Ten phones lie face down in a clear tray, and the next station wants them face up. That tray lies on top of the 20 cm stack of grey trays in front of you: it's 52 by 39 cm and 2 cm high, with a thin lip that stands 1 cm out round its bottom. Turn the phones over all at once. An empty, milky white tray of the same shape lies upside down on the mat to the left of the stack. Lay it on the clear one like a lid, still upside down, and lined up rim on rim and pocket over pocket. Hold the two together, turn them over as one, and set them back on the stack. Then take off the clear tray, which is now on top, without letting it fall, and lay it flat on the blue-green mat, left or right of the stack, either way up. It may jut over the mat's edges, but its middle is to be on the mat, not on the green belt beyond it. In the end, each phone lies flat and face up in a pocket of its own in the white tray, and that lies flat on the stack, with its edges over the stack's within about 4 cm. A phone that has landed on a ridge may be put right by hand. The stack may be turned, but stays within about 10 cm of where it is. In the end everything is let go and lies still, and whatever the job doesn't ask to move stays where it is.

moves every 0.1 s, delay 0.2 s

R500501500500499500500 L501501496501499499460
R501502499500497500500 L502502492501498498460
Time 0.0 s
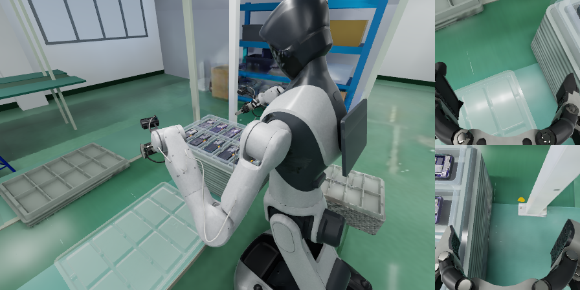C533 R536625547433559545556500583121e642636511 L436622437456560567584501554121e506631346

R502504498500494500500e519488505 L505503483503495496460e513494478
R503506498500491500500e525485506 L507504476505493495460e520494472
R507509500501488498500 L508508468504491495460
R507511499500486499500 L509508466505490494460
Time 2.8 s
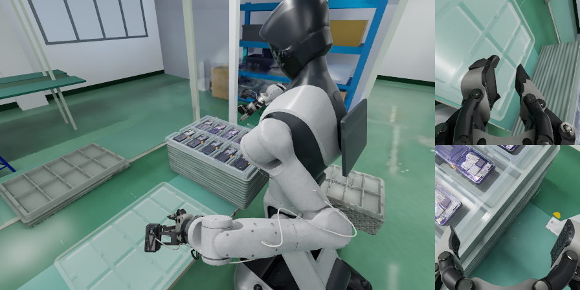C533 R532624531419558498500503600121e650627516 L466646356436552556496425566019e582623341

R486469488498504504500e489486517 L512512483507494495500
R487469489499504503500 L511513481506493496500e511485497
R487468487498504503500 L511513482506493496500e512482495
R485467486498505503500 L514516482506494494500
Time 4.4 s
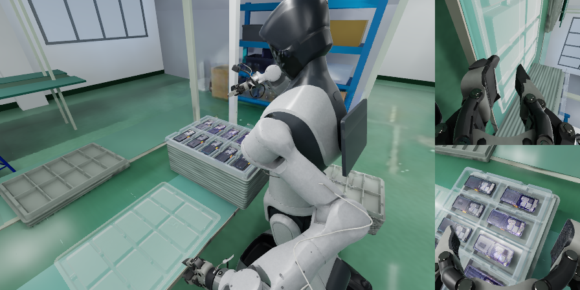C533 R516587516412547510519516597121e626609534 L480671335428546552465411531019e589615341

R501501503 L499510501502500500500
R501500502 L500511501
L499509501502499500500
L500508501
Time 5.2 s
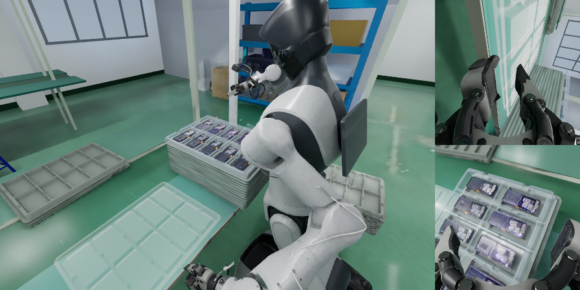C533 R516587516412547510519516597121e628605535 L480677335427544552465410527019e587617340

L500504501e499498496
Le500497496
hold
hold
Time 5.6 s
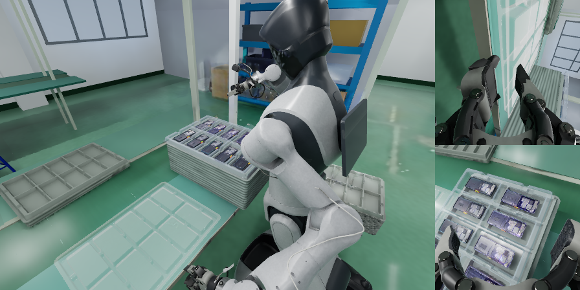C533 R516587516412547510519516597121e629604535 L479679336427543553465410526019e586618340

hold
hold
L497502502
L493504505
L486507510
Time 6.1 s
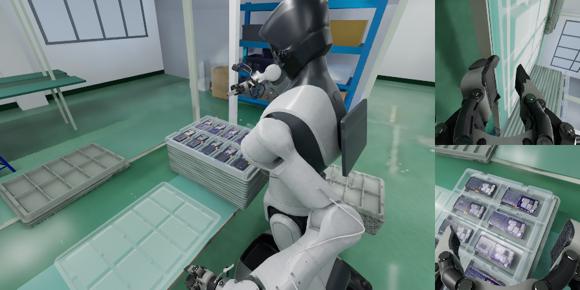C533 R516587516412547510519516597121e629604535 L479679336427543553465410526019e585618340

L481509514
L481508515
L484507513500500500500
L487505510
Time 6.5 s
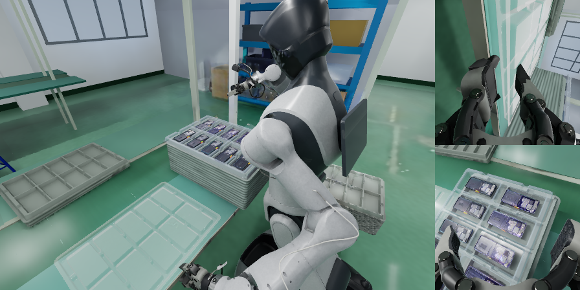C533 R516587516412547510519516597121e629604535 L473682340427544553465410526019e583621339

L489504509
L494501506500500500482
L498500503500500500482
L499500501500500500492
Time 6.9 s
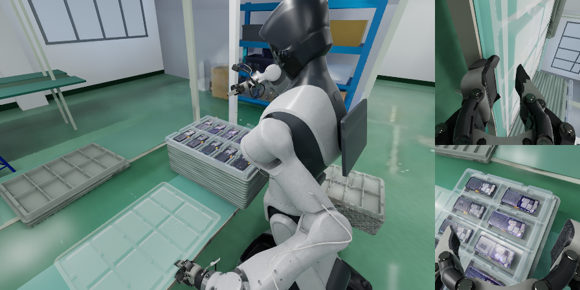C533 R516587516412547510519516597121e629604535 L469684343427544553464410526010e581623339

L500500501500500500492
L500500501500500500492
L500498501501500501492
L500495501502500502492
L499488501504500506492
L499483499506500509492
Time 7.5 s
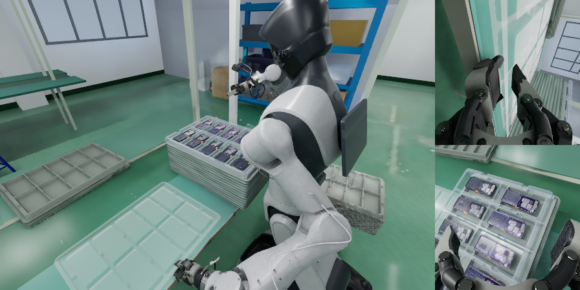C533 R516587516412547510519516597121e629604535 L469683343427542553466409525009e581623340

L499476499509500512493
L499470499510499514494
L497460500510499514495
L495451502510499514500
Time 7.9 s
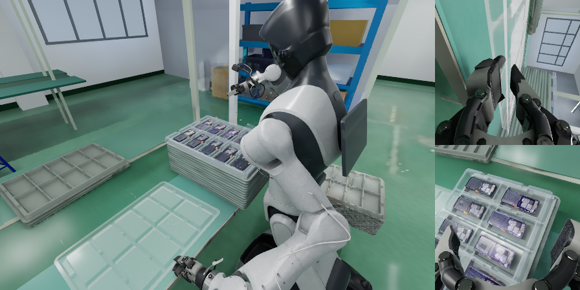C533 R516587516412547510519516597121e629604535 L469673344422523558481403514005e581624342

L494453503508500512500
L495459504507500510500
L497472502505500507500
L498482501503500505498
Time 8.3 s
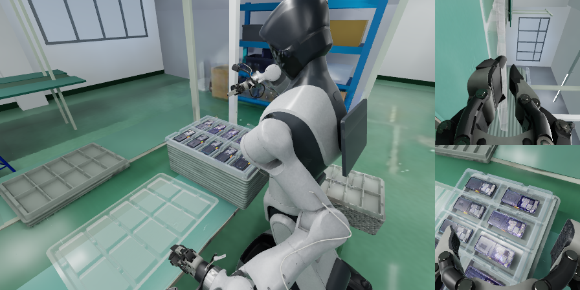C533 R516587516412547510519516597121e629604535 L467656345419503559497400502004e582625344

L498491500
L499494500
L499496500
L499497500
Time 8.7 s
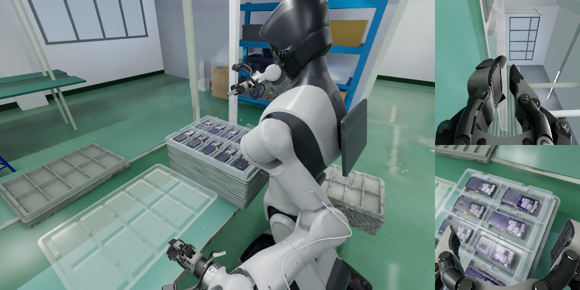C533 R516587516412547510519516597121e629604535 L467653345419499559500400499004e582625344

L499497500
L499497500
L500497500
hold
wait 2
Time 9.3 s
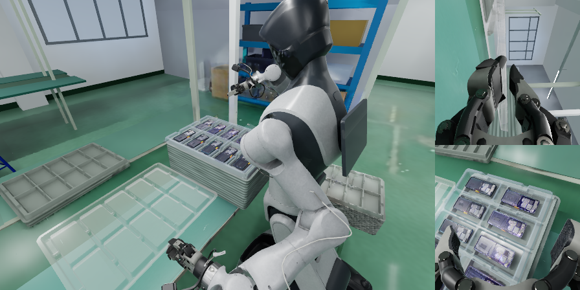C533 R516587516412547510519516597121e629604535 L466652345419499559501400499004e582625345

hold
L499496501
L497491502
L494480504500502500498
L492471506499503500498
L489458510499505500498
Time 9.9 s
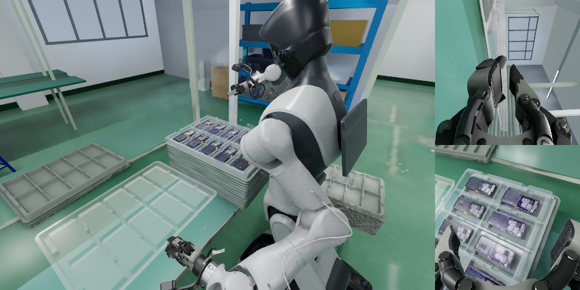C533 R516587516412547510519516597121e629604535 L465648346420498559501400498004e582624343

L487451513499506500498
L486450520499511501498
L486453527499515501498
L489465531499517501498
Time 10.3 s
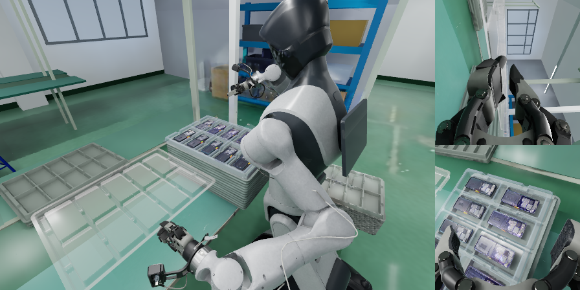C533 R516587516412547510519516597121e629604535 L460630352425498567501400498004e580621337

L492475531499517501498e473489472
L493485532499518500498e469490474
L494492534499519499498
L495496535500519499498
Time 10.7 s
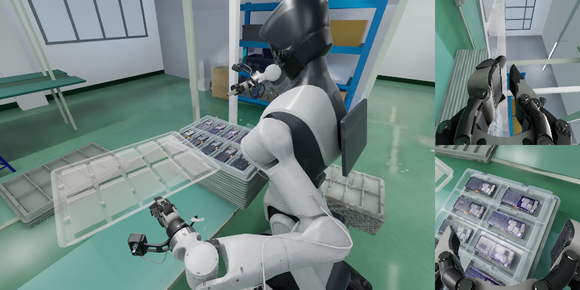C533 R516587516412547510519516597121e629604535 L456618364444498583502400499004e569618327

L496498536500520500498
L496501536500520499498
L496502536500520499498
L499502536500520500498e453491489
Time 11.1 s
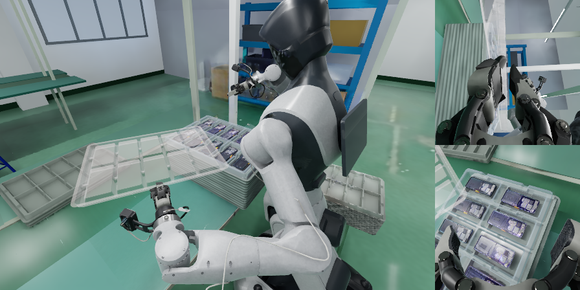C533 R516587516412547510519516597121e629604535 L455616379469498595501400499004e553617320

L500502536500520500498e452488491
L503505536499520499498
L504505536500519499498
L507504536500518499498
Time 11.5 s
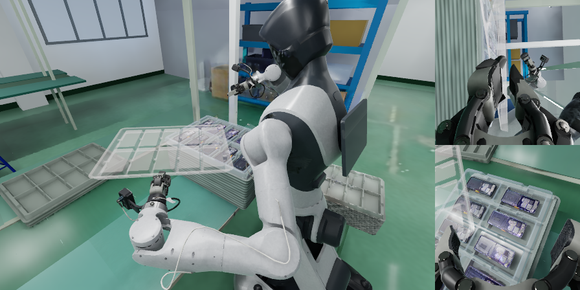C533 R516587516412547510519516597121e629604535 L455617393497499600501400499004e535614317

L508504535500517499498e460487503
L511504534500515500498e463484503
L514507533499515499498
L516508532499514499498
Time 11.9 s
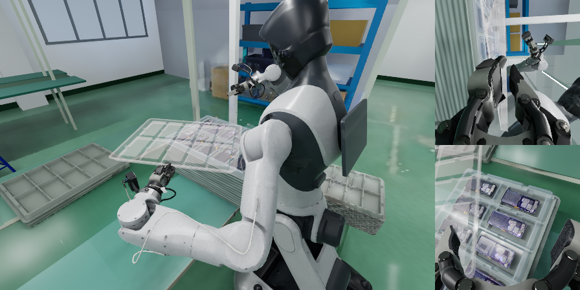C533 R516587516412547510519516597121e629604535 L458618406519497598500400497004e521612318

L517507531500513499498
L520506530500511499498
L522506529500511500498e477489507
L524507528500511500498e477488508
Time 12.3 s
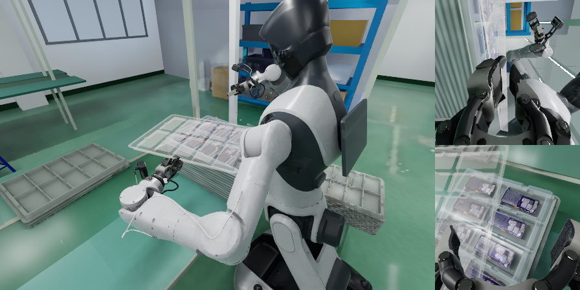C533 R516587516412547510519516597121e629604535 L466620420538497592499400498004e509608322

L524508527499510499498
L514505517499506499498
L512503515500505500498
L513504516500505500498
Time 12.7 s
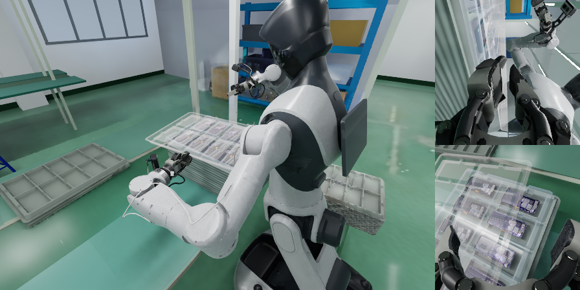C533 R516587516412547510519516597121e629604535 L474622430549497587498400497004e502607325

L514505516500506500498e489499509
L509503511500504500498e490494505
L506503508499503500498
L506503508
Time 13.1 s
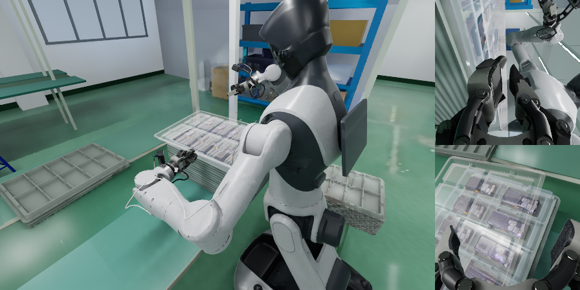C533 R516587516412547510519516597121e629604535 L479623435555496583498400497004e499608328

L506503508499502500498
L506503506500503500498
L505502505
L503503505499501500498e494495503
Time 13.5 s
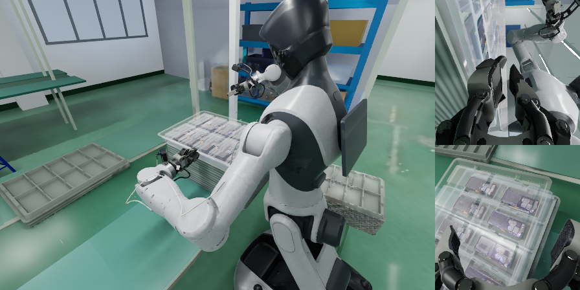C533 R516587516412547510519516597121e629604535 L481624438558497581499400497004e497608330

L503503505499501500498e493494502
L504502504499502500498
L504502504
L502502502
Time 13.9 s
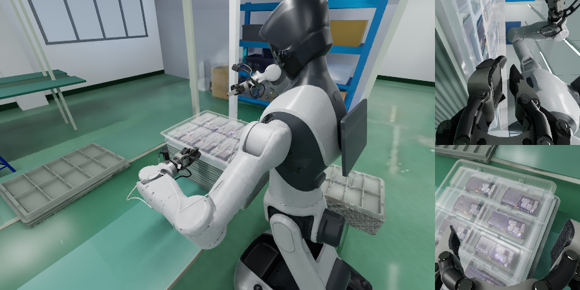C533 R516587516412547510519516597121e629604535 L482624440559497580499400497004e495607331

L501502501
hold
hold
hold
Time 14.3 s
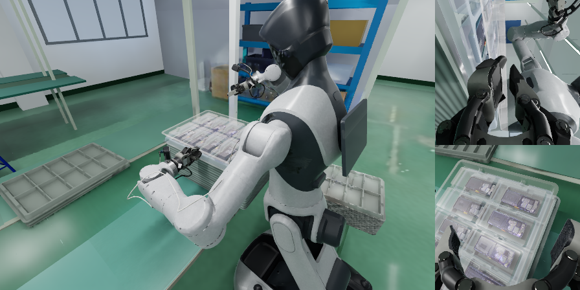C533 R516587516412547510519516597121e629604535 L483625441560497580499400498004e495608332

L500502500
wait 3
L500503500
L500505501
L500506501
L500506501
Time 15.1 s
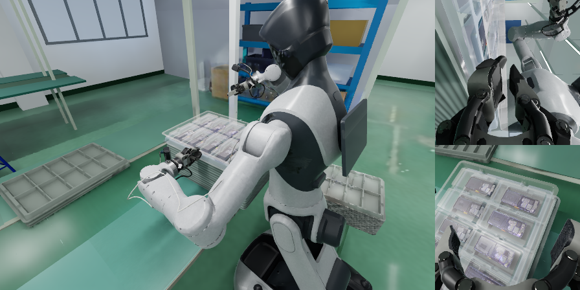C533 R516587516412547510519516597121e629604535 L483626441560498580498400498004e495608332

L500505500
L500505500e496495501
L500503500500500500514e496494500
L500502500500500500512
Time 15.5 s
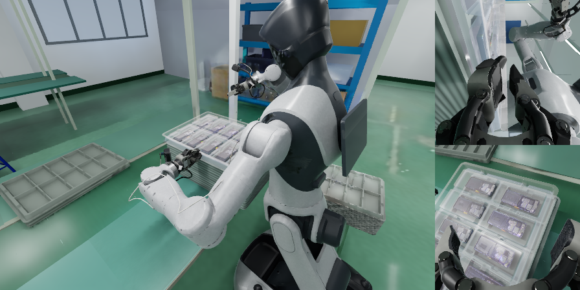C533 R516587516412547510519516597121e629604535 L483627441560497580498400497004e495609333

L500502499500500500509
hold
hold
hold
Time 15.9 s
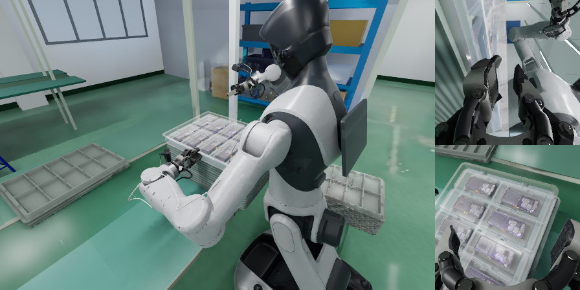C533 R516587516412547510519516597121e629604535 L483628441560497580498400497014e494608332

L499501498498500501500
L498501497497500501500
L495501494495499504500
L493500491494499506500
L492503490492499507540
L493506492492498506540e494472493
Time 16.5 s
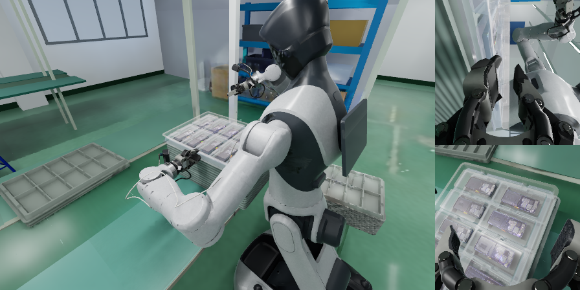C533 R516587516412547510519516597121e629604535 L481628439559504581503400503014e493603331

L495506494493498505540e495475495
L498507496494499504521
L499507498496500503509
L498505499497500503500
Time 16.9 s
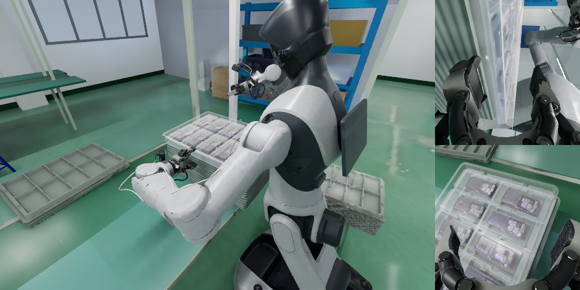C533 R516587516412547510519516597121e629604535 L478631436556516581510401513065e492595329

L498505500497500503500
L499504500497500502500
L499503500498500502500
L499503500498499502500
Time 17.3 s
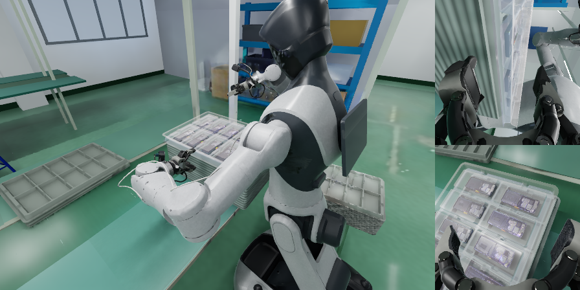C533 R516587516412547510519516597121e629604535 L478633436555522581513402517066e491593328

hold
hold
hold
hold
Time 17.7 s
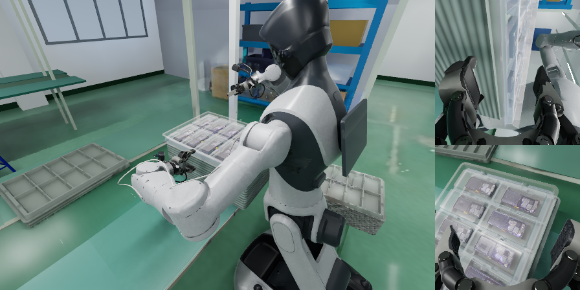C533 R516587516412547510519516597121e629604535 L477634436554524581514403519066e491592328

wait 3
L501500501e499500501
L503500503500501500500e497498503
L505500506500502500500e494495505
L506499508e492492506
L506498508e493489505
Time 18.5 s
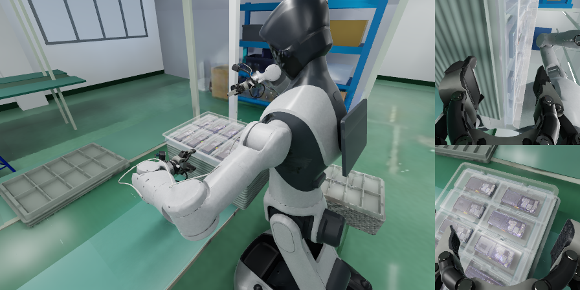C533 R516587516412547510519516597121e629604535 L478634437555524580515403519066e490591329

L505499505e493488505
L503500503e494488504
Le496489503
L500499501500499500500e498491501
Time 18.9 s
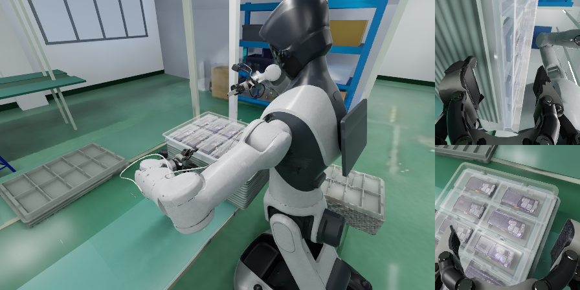C533 R516587516412547510519516597121e629604535 L480634439555524580515403519066e488587330

L499499500e499494500
Le500497500
hold
hold
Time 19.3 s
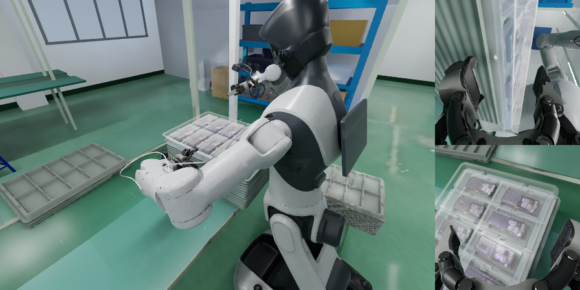C533 R516587516412547510519516597121e629604535 L480634439555524580515403519066e487584331

hold
hold
hold
hold
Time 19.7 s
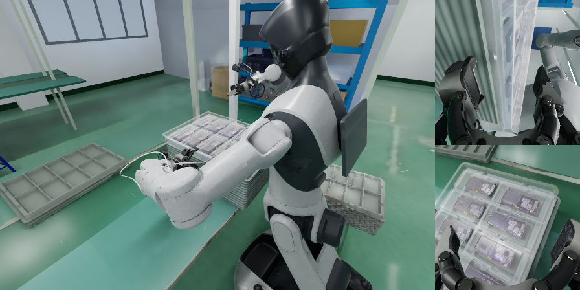C533 R516587516412547510519516597121e629604535 L480634439555524580515403519066e487584331

hold
R502502501499499500460 L500500501
R503503501499498499460
R508506504497494499460
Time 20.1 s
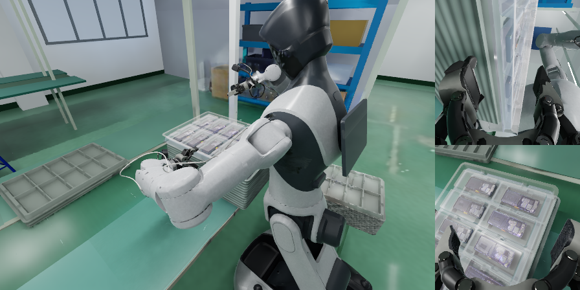C533 R516587516412547509519516597110e630605535 L480634439554524580515403519066e487584331

R512508505495491499479 L501501501
R517512512492489498491 L502500502
R520515512491487497500 L503500503
R522517515491486497500 L504500504
